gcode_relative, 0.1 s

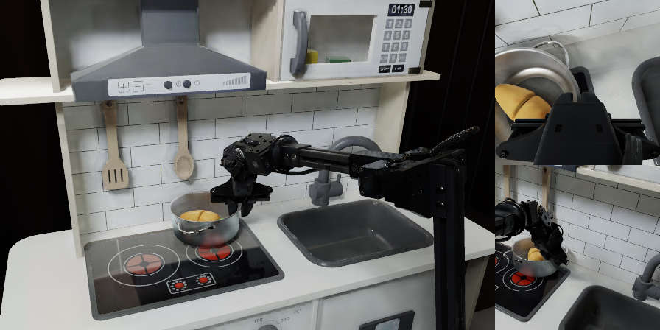R 417 52 48, 49 -14 -86, -29 -96 -1, 8. Camera -201 334 410, 83 -40 -38, -42 -91 3

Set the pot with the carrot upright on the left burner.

G91 G1 X-8.9 Y-1.3 Z5.1 A-0.2 B0.4 C-0.4 S0.0
